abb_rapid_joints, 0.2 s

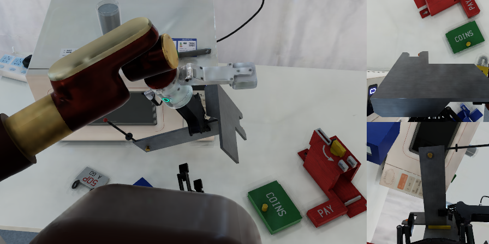R joints 13 24 -71 -108 -114 56 33, 429 -1 172, 98 17 3, -10 39 92, 69. L joints -83 20 71 -79 -10 59 -66, 529 -25 220, 22 -38 -90, -98 -12 -19, 5. Camera -46 -22 939, 63 5 -78, 8 -100 0
T_ROB_R: MoveAbsJ [13.2,24.4,-71.4,-108.2,-113.8,55.9,33.0], vmax, fine, tool0;
T_ROB_R: g_MoveTo 69.2;
T_ROB_L: MoveAbsJ [-82.9,19.6,70.9,-79.4,-10.1,58.7,-65.7], vmax, fine, tool0;
T_ROB_L: g_MoveTo 5.0;

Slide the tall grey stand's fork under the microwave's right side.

T_ROB_R: MoveAbsJ [14.0,20.7,-69.4,-104.4,-115.6,52.7,33.1], vmax, fine, tool0;
T_ROB_R: g_MoveTo 69.3;
T_ROB_L: MoveAbsJ [-84.7,17.4,71.9,-73.9,-12.0,58.9,-68.5], vmax, fine, tool0;
T_ROB_L: g_MoveTo 0.0;
